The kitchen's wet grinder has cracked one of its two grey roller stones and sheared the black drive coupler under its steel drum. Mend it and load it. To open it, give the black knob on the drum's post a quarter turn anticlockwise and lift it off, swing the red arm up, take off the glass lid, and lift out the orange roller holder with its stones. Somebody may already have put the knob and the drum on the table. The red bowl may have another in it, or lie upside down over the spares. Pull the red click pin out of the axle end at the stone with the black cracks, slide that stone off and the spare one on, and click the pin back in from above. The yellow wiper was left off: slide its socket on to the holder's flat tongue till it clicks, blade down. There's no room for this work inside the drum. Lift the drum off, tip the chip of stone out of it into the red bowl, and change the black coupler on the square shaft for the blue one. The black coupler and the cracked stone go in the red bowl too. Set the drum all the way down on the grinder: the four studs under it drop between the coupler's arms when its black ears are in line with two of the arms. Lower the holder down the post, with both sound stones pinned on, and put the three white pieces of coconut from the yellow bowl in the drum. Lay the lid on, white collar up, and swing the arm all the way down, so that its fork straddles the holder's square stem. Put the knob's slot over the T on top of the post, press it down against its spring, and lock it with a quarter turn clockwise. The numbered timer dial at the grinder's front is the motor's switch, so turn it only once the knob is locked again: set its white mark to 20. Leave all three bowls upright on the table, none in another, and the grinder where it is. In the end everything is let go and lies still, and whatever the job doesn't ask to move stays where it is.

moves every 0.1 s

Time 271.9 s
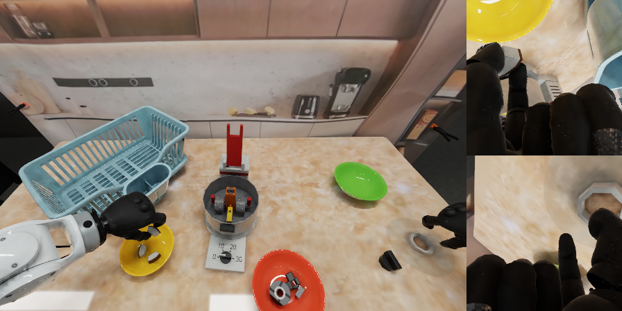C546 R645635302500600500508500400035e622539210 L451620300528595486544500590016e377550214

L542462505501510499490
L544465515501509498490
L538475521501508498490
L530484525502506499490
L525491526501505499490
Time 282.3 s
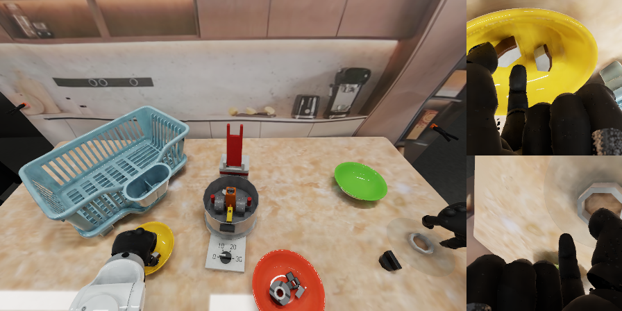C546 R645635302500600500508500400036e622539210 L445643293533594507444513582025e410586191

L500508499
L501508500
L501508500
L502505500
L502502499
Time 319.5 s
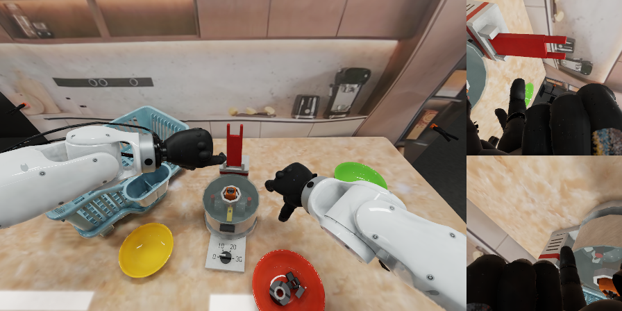C546 R537613315493600499522501402070e606566225 L483589338509586550594476524062e390544249

R520507493 L508494507505503503500e507504506
R521507493499501501500 L509494506505504503500e507504506
R527508491500501502500 L512492510507506505500
R537511490500502501500 L516489512509506505500
R535510489499502501500 L514490512509506506500
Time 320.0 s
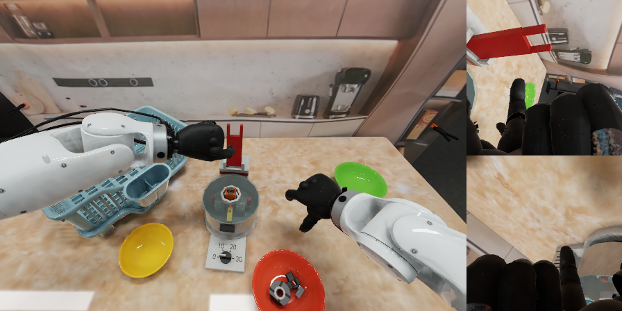C546 R550618311489599499520501402070e614558216 L489585342507579560598482512062e395544254

R535510489499502501500 L515490511508506506500
R536511490500502501500 L515489511509506506500
R523507494 L508494506505504503500
R523507493499502499500 L508494507505504503500
R528507491500502501500 L512492511507505505500
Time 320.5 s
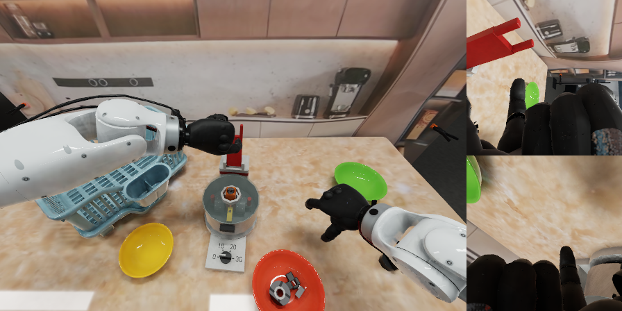C546 R563622306487599499517501401070e619548210 L495581346507572569600490501062e400542259

R536510490500502501500 L516489511509506505500
R523507493 L509493507505503503500
R523507493499502500500 L508499511504503503500
R529507492 L511501519506505505500
R538509490499502500500 L513501522507505505500
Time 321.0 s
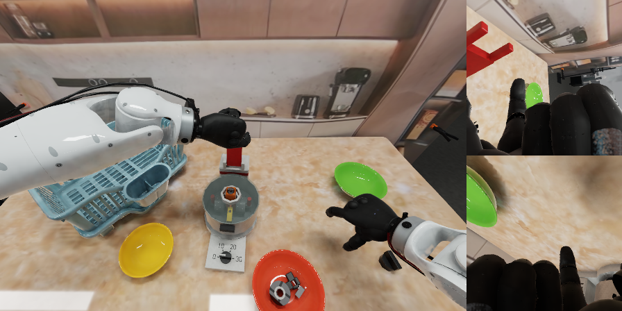C546 R577626302484599499515501401070e623538207 L501579353508564577600498491062e406541264

R523506493 L506500514504502502500
R522506493 L501501505
R528507491500501501500
R538511488499502501500
R523508491
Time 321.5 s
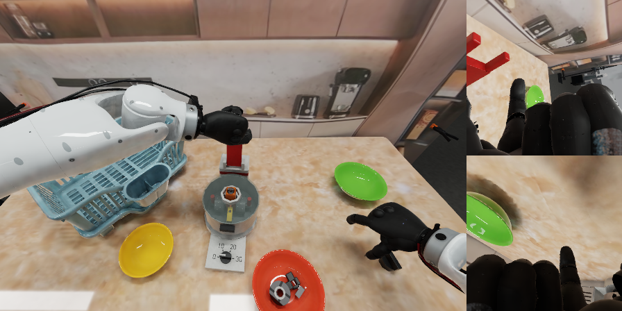C546 R590629298483598499513501401070e624530206 L502579355508562578600499490062e409540266

R523508492499502500500
R528508490
R535510488499502500500
R523507492
R518505494
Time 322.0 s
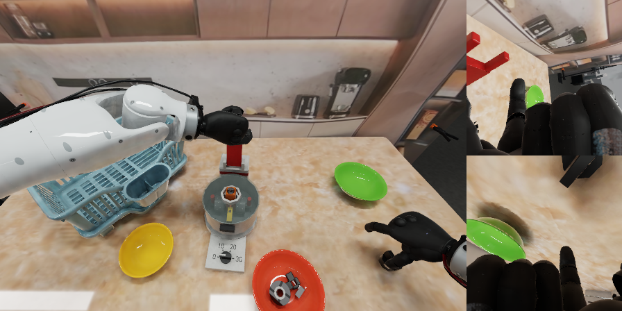C546 R602632294481598499510501401070e624527206 L502579355508562578599499490062e409540266

R517505494499501501500
R519505494
R515504495
R512503496
R510503496
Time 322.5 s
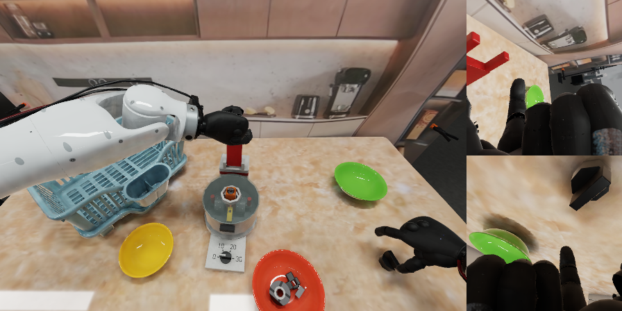C546 R609634292480598498510500400070e624527206 L502579355508562578599499490062e409540266

R509502497500501500500
R508502497
R508502497
R508502497
R506501498
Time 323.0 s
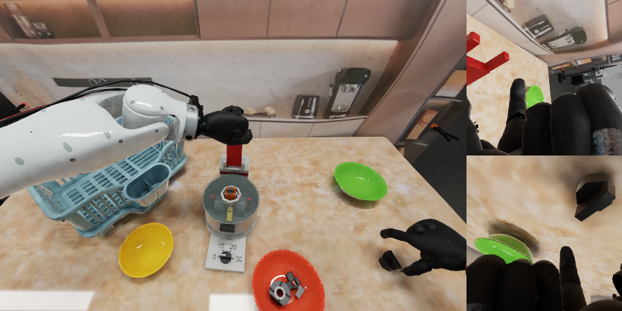C546 R612635291480598499509500400070e624527206 L502579355508562578599499490062e409540266

R503501499
hold
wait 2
L501506506
L501511511
L500513512501500501500
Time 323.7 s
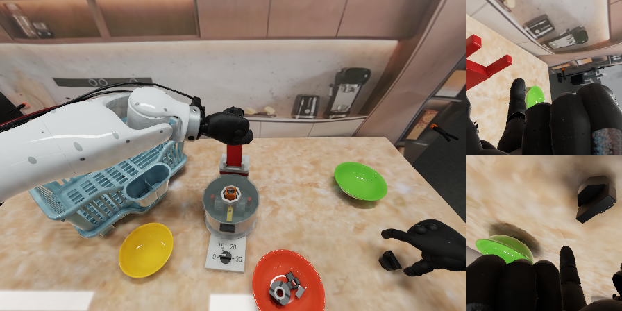C546 R612635291480598498509500400070e624527206 L503582358509562578599499489062e411541267

L499511510
L500508508
L499506507
L499505506
L499505506
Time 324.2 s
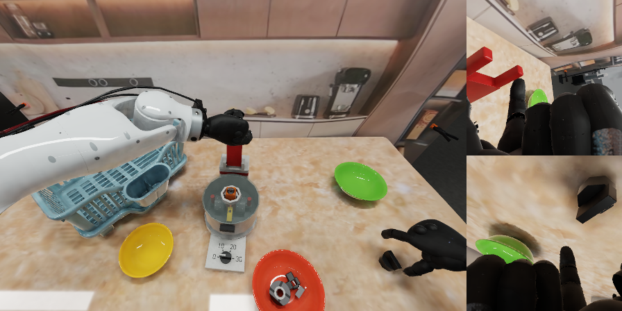C546 R612635291480598498509500400070e624527206 L503585361509561579599500489062e415542269

L500505506
L500505506
L499503503
hold
hold
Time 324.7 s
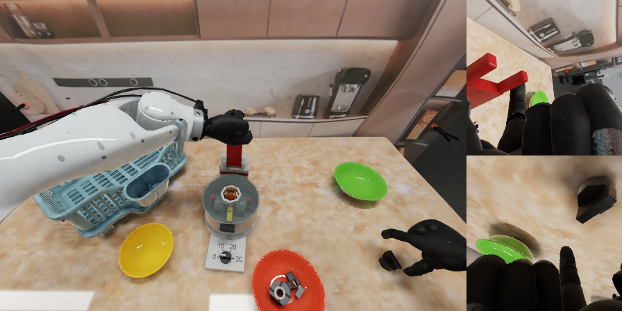C546 R612635291480598498509500400070e624527206 L503586363509561579599500489062e417543269

hold
L499500500500500500477
L499500500500500500477
L499500500500500500491
hold
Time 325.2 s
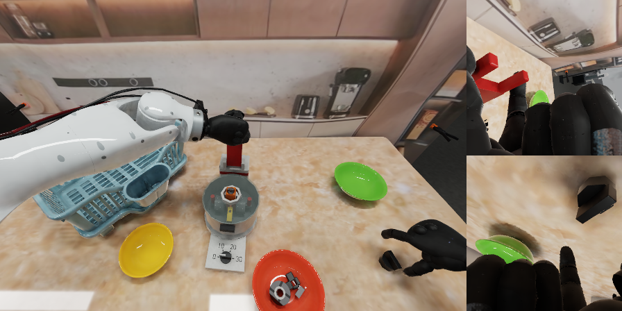C546 R612635291480598498509500400070e624527206 L503586363509561579599500489047e416543269

hold
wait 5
L499499486498500500500
L497498471496500501500
L498499477497500501500
L498503476497500501500
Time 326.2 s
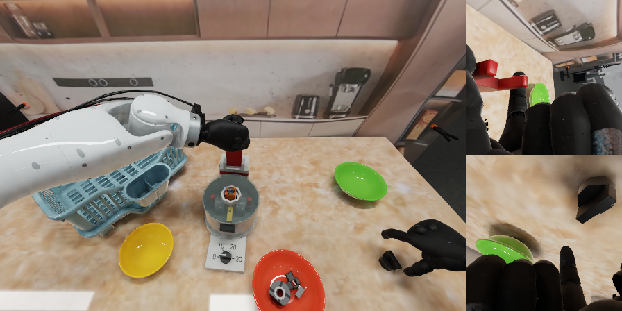C546 R612635291480598498509500400070e624527206 L502586356508564577599500489046e411542267

L497505469496499500500
L498505477
L499509478497500501500
L497514472496500501500
L498511478497500500500
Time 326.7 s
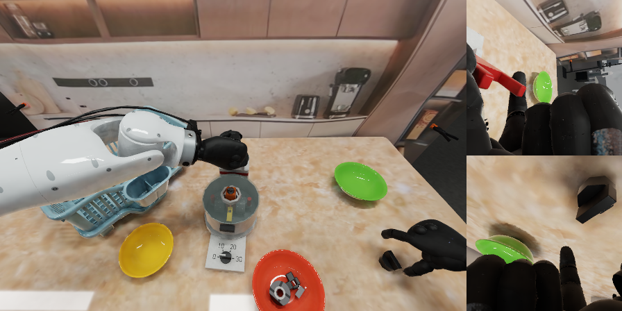C546 R612635291480598498509500400070e624527206 L501590342508568573599500490046e403544261

L499515480497500500500
L498521477496500501500
L498517482496500501500
L498522484496500501500
L498526484496500500500
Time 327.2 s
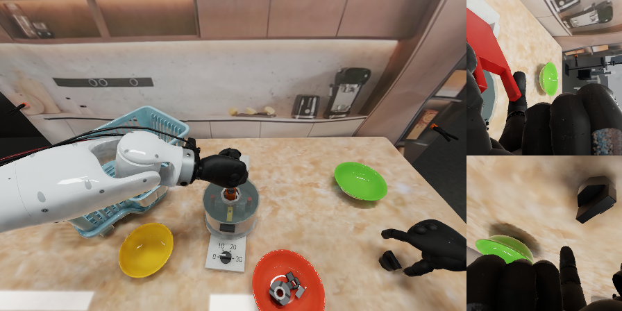C546 R612635291480598498509500400070e624527206 L500598333507572569599500490045e400546258

L499524486497500501500
L499520491498500501500
L499519494498500501500
L499519494497500501500
L499516496
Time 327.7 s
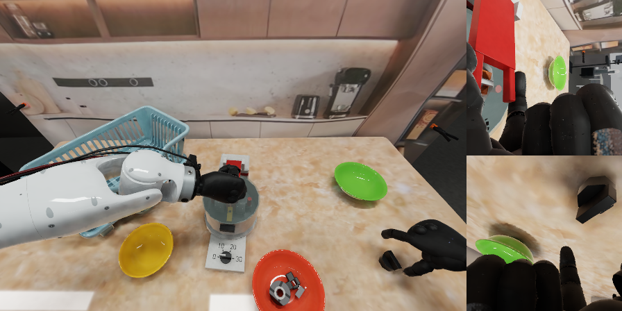C546 R612635291480598498509500400070e624527206 L499606329507574566599500489045e400549257

L500510498e501507498
L500509498e502507498
L500509498498500500500
L500510498
L500510499
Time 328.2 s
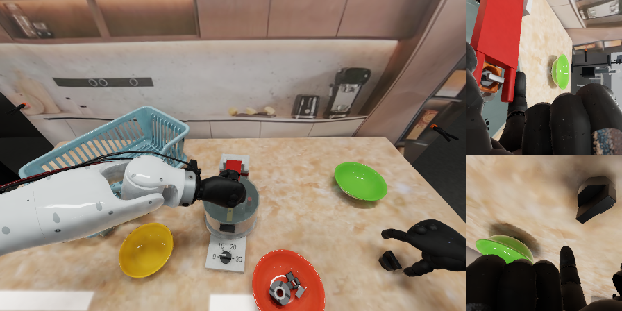C546 R612635290480598498509500400070e624527206 L499610328507575565599500489045e401551256

L500510498
L500510498499499501500
L500507499
L500505499
L500503499
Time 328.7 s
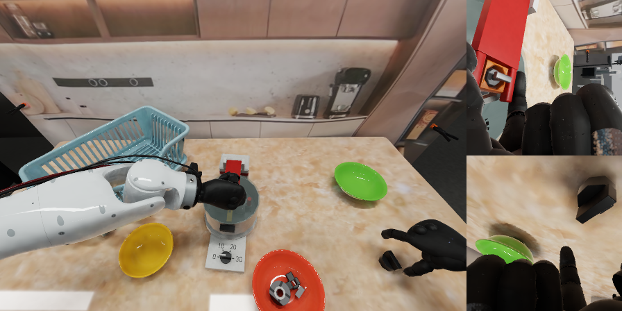C546 R612635290480598498509500400070e624527206 L499613328507576565599500490045e401552256

L500503499
L500503499
L500503499
L500502499
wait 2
L500502499
L500503499
L500503499
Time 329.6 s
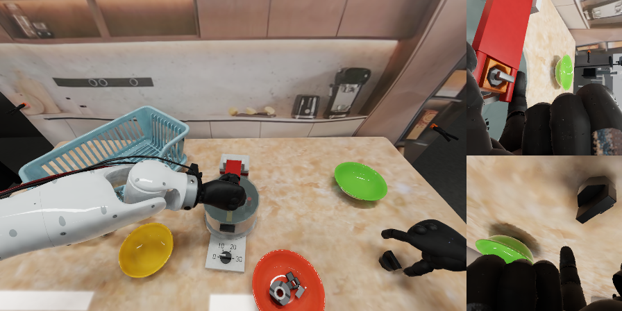C546 R612635290480598498509500400070e624527206 L499614328506576565600500490045e401552256

L500503499
L500502499
hold
hold
hold
R499508499500501501493 L500501500500501500526
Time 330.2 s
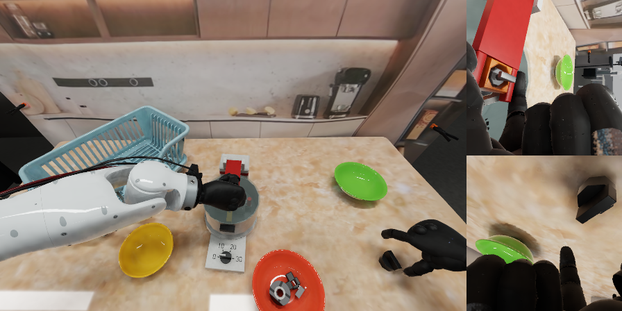C546 R612635290480598498509500400069e624527206 L499614328506576565600500490049e401553256

R499514498500501501493 L500501500500501500526
R498515498 L499502499500500500512
R500511499 L501498500
R500509500 L501497501
R500507501 L500498502
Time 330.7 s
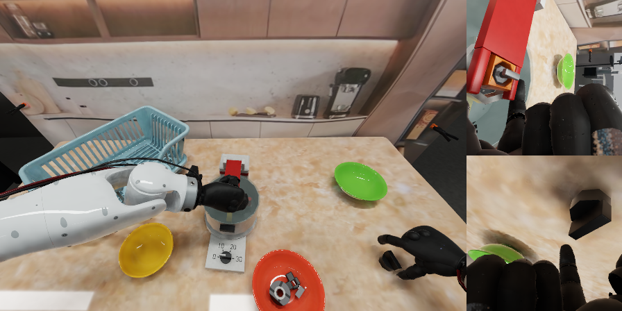C546 R612642290479598498508500400066e624533205 L499615327506577564599500490064e401553256

R500507501 L500498502
R501507501
R501507500
R500506500
R500503501
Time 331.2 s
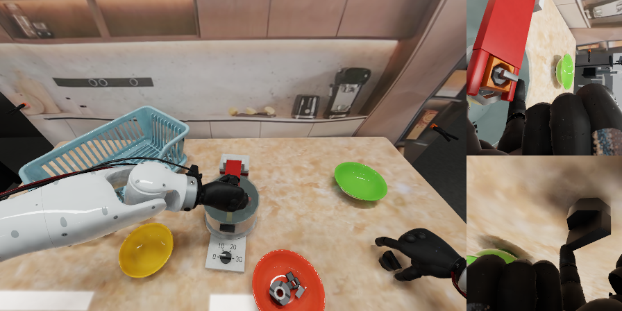C546 R612645290479598498508500400066e623537204 L499615328506576564599500490064e401553256

hold
hold
hold
hold
R499500500500500500460 L500485500
R499500500500500500460 L500470500
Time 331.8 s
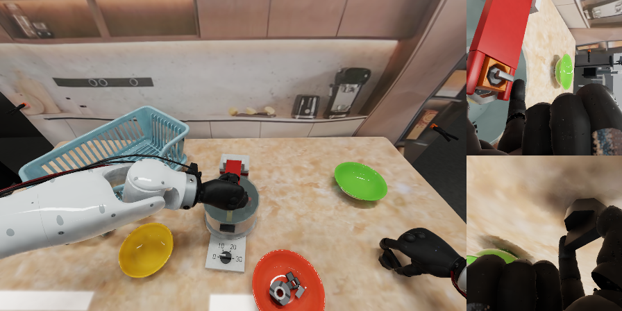C546 R612645290479598499508500400044e623537205 L499611328506576564600500490064e400552255

R499500500500500500485 L501461500
R500500500499501500485 L493477487498492499500
R500500500499501500485 L484493476496484498500
L482504466494483498500
L484503466495483497500
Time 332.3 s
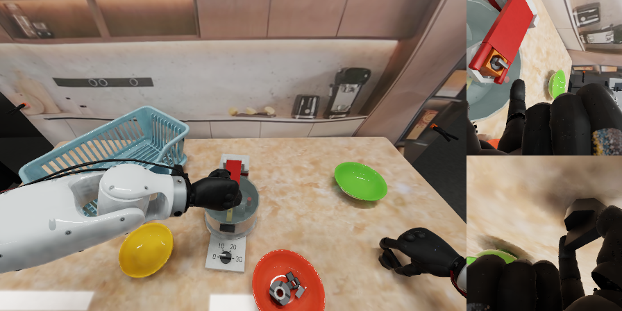C546 R612645290479598498507500400044e623537205 L492603320494579560599498513064e392550248

L484504467495483497500
L485506468495483498500
L485507470495482498500
L486509470495482497500
L486512471495482497500
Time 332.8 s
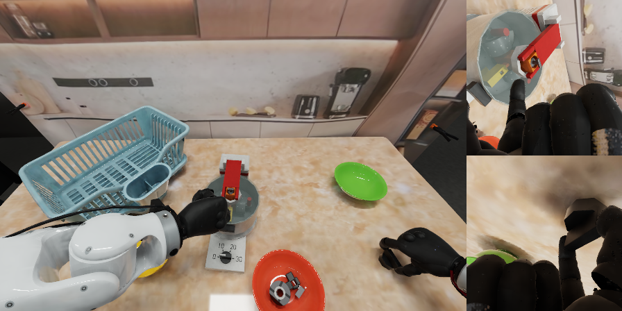C546 R612645290479598498507500400044e623537205 L483607306478584549588496547064e387553239

L486515472494482497500
L486518472494483497500
L486520473495483498500e502517485
L487521476495484498500e504519487
L492518480495486497500
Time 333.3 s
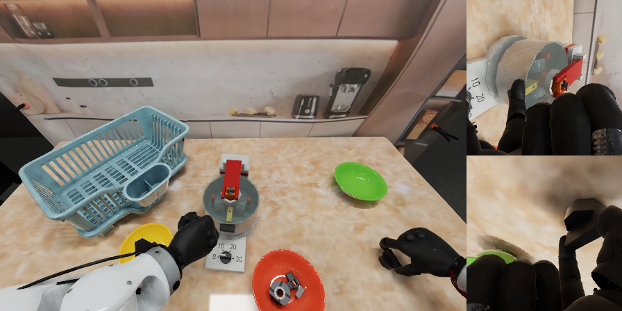C546 R612645290479598498507500400044e623537205 L475616295469589533569497573064e387559232

L493515484496488499500
L498508490498494499500
L499507492498496499500
L497508492498495499500
L497509492498495499500
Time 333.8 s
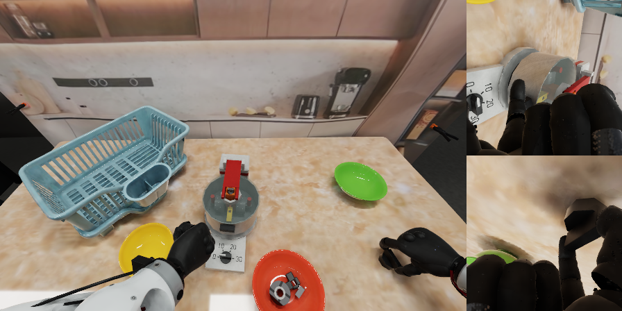C546 R612645290479598498507500400044e623537205 L472620290467591526559499581064e389563231

L497508493498496500500
L498507494499496500500
L498507494499496500500
L498507493498496500500
L498506494498496499500
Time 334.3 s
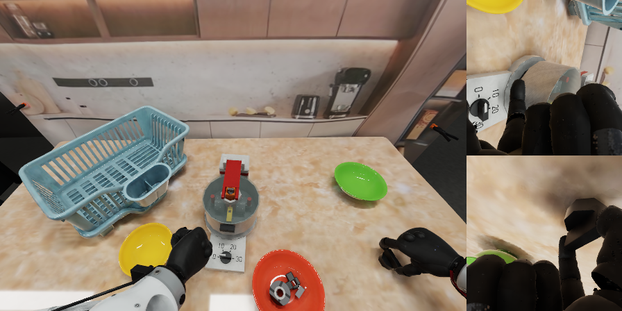C546 R612645290479598498507500400044e623537205 L471623288465591522552500585064e390565230

L499504496
L500503498
L500501498
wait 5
R500485500
R500470500
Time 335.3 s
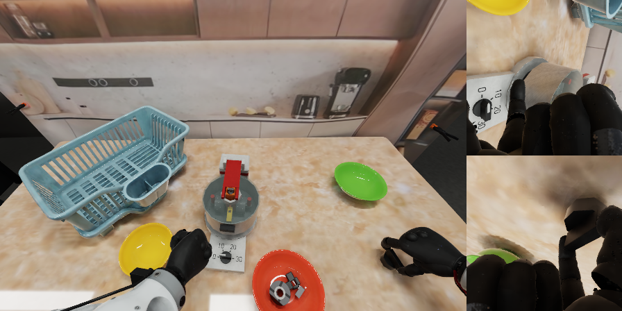C546 R612641289479598498506499400044e623534205 L471624287465592520551500586064e390566229

R484463506501494499490
R467464511501488500490
R461474514500487501490
R465482515501488500490
R465487515501489500490
